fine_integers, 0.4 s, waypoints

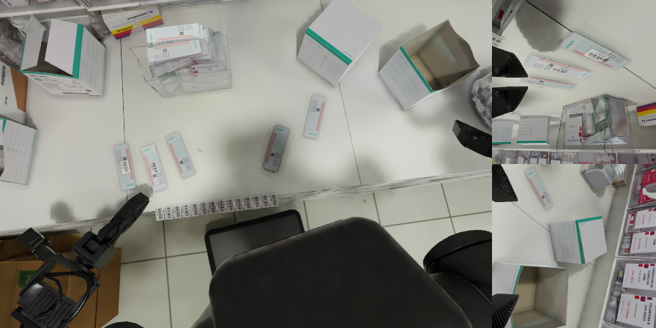R 272 -442 201, 76 31 -57, 38 -92 1, 103. L 251 260 65, 65 -65 -40, 24 -32 92, 11. Camera 165 28 695, 18 -4 -98, -22 -97 0
27196,-44151,20076,-25943,-5246,-13531,10300,25067,25963,6488,18907,7136,5410,1121

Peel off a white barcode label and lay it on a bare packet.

27196,-44151,20076,-25943,-5246,-13530,10300,18967,27922,4757,17969,4105,3193,1174
